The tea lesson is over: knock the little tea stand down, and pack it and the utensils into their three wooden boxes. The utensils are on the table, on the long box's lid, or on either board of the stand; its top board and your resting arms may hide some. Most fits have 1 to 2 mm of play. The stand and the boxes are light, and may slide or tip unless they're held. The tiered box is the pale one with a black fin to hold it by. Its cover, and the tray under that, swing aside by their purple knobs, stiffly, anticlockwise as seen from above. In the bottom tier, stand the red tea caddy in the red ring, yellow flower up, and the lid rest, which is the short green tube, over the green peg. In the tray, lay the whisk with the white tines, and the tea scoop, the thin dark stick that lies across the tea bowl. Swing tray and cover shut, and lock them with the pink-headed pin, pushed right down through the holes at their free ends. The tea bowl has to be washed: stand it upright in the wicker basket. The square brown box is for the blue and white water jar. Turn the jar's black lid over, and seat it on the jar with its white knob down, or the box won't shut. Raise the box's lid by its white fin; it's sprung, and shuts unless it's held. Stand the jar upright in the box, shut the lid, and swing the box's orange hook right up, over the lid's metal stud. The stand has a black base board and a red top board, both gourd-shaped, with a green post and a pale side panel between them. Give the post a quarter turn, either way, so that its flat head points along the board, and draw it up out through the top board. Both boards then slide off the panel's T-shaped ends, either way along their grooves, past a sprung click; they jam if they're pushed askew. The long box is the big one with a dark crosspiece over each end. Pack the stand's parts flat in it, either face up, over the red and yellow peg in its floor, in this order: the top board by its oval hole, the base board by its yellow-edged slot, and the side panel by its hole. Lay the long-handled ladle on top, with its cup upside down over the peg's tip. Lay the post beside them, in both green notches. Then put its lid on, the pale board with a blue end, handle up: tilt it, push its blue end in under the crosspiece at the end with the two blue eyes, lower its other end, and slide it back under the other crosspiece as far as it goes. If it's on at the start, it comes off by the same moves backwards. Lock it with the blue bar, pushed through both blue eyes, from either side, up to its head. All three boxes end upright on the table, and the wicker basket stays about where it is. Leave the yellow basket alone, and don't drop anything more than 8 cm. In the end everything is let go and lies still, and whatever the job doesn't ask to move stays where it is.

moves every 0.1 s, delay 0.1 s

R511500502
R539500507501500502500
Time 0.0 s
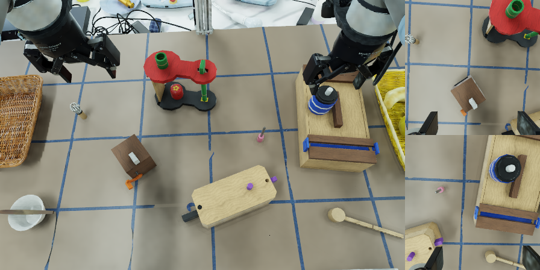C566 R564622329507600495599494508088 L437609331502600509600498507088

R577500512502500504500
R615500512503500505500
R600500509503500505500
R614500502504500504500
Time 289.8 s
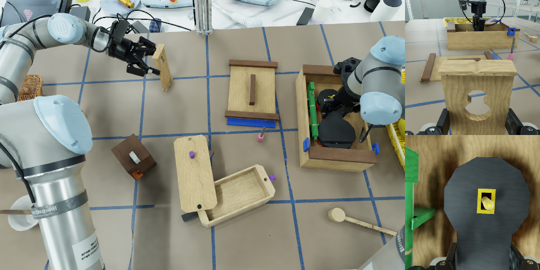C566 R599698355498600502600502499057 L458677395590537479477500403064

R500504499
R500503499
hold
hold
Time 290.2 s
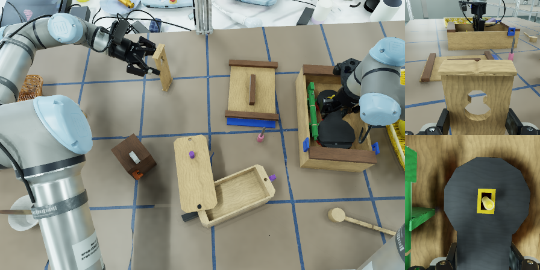C566 R599699354498600502600502499057 L458677395590537479477500403064

hold
R500501500500501499514 L500495500
R500501500500501499505 L500490500
R500500500500501500505 L500488500
R500500500499500500505 L500484501
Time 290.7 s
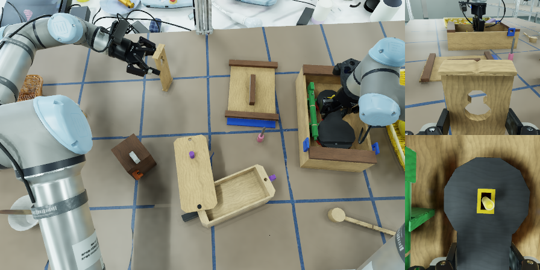C566 R599699354498600502600502499059 L458676394590537479477499403064

L500483501
L500483501
L500485500
R500496501500500500522 L500489500
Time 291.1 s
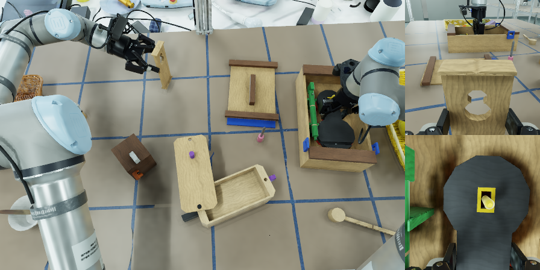C566 R599700354498600502600502499062 L458673394590537479477499403064

R500493501501500500522 L500492500
R500491500501500500522 L500495500
R500490500501500500522 L500497501
R500489500501500500507 L500498501
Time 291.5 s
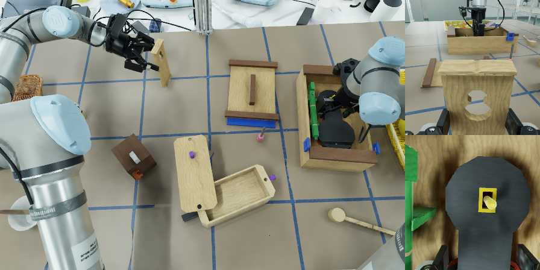C566 R599699354498600501600502499081 L458671394590537479477499403064

R500490500
R500490500
R500491501
R500491501
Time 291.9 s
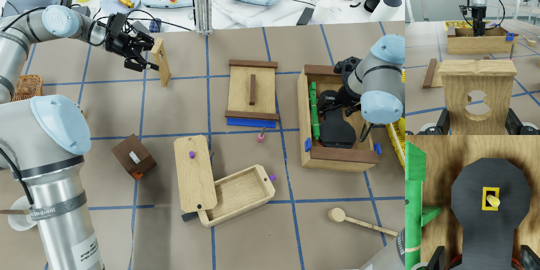C566 R599697354498600502600502499084 L458671395590537479477499403064

R501492501
R500493501
R500493501
R500494501
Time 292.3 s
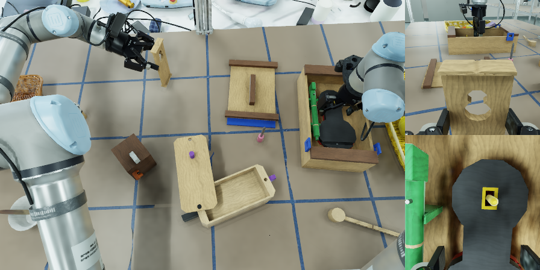C566 R599695354498600502600502499084 L458671395590537479477500403064

R500494501
R500494501
R500494501
R501494500
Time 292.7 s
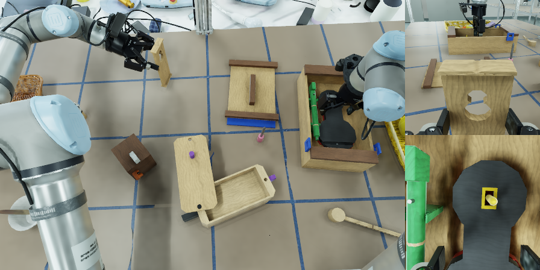C566 R599694354498600502600502499084 L458671395590537479477500403064

R501494500
R500494500
R500494501
R500494501
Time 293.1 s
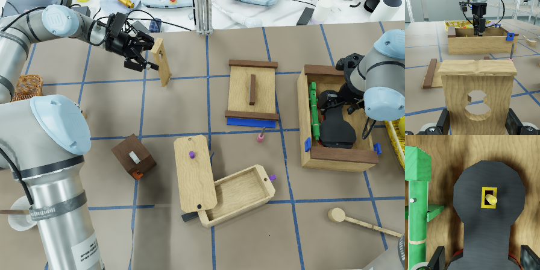C566 R599693354498600502600502499084 L458671395590537479477500403064

R500495501
R500496501
R500497501
R500498501
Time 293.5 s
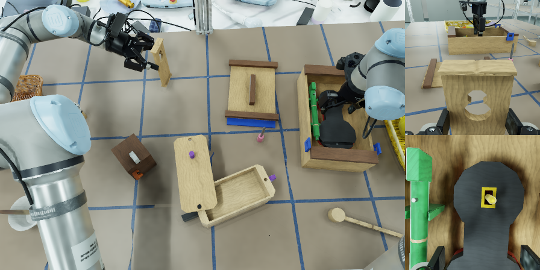C566 R599693354498600502600502499084 L458671395590537479477500403064

R500498501
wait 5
R492494500501499501500
R468476498504497505500
R432451494508492510500
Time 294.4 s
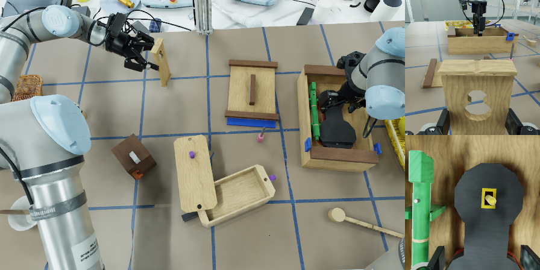C566 R598691355498600503600502499084 L458671395590537479477500403064

R390421483512487517500
R402431483510489515500
R375411468513485519500
R405433472509488515500
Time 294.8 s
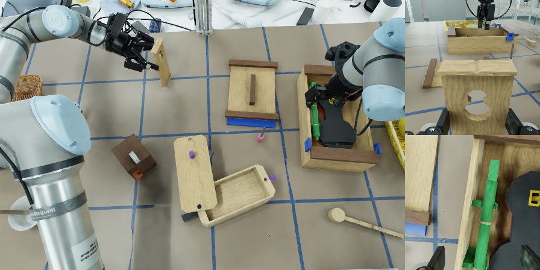C566 R578676353487599510599513507084 L458671395590537479477500403064

R379412452512484520500
R407433459509487516500
R382412436511483521500
R410433447509487516500
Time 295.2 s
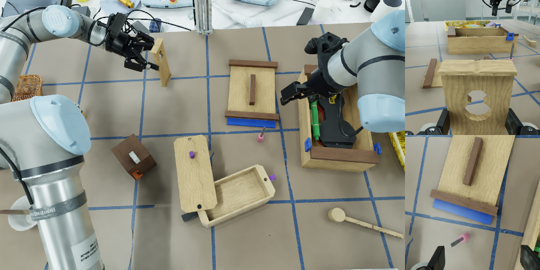C566 R552657344471594517594526520084 L458671395590537479477500403064

R391416423510483521500
R418437438508486516500
R406425417508483520500
R431444435506487515500
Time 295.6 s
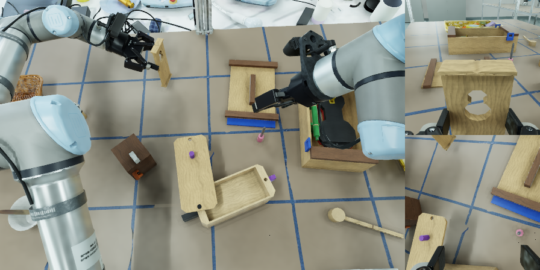C566 R529639329454587520586537534084 L458671395590537479477500403064

R426437420506485517500
R431440418506485517500
R442449426505487514500
R459464445504490510500
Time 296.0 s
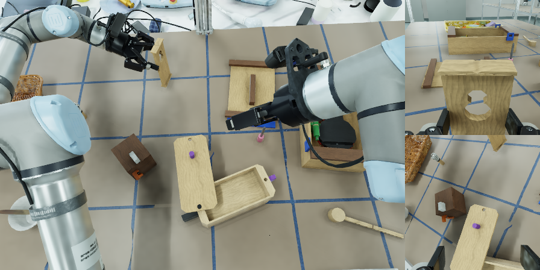C566 R511623311440578518575547547084 L458671395590537479477500403064

R475479464502494506500
R487490480501496503500
R494496490
R497499495
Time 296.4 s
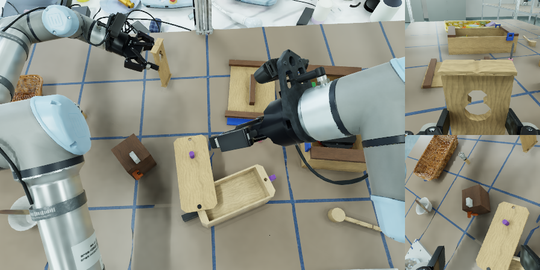C566 R503616300434574516569550553084 L458671395590537479477500403064

R498501497
R499501498
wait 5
L503498495
L511493483497502499490
L523484464492505498490
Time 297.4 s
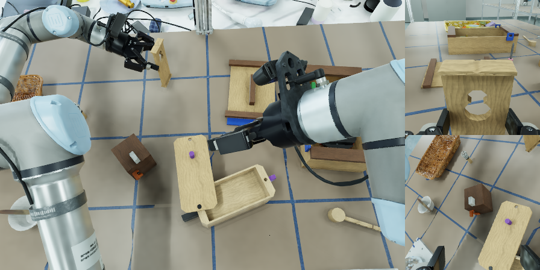C566 R503616299434573515568550553084 L458671394590537479477499403064

L537472441487509496490
L549460416482513494490
L559448394477516493490
L547456413481513494490
